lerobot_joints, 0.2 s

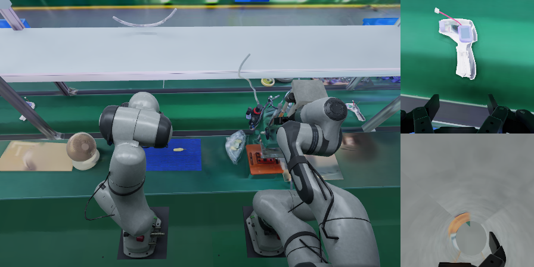R joints -4 -64 -7 -161 -3 125 -8, 343 -361 390, 46 -1 -89, -1 -100 1, 88. L joints 141 -25 -144 -137 -77 173 58, 544 373 65, 38 6 -92, 15 -99 0, 74. Camera -200 38 1215, 51 -2 -86, -1 -100 2
{"right_j1.pos": -3.6, "right_j2.pos": -63.6, "right_j3.pos": -7.3, "right_j4.pos": -161.4, "right_j5.pos": -3.1, "right_j6.pos": 124.8, "right_j7.pos": -8.2, "right_grip.pos": 100, "left_j1.pos": 140.8, "left_j2.pos": -24.6, "left_j3.pos": -144.2, "left_j4.pos": -136.6, "left_j5.pos": -77.5, "left_j6.pos": 173.0, "left_j7.pos": 57.5, "left_grip.pos": 84}

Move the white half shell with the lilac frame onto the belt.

{"done": true}
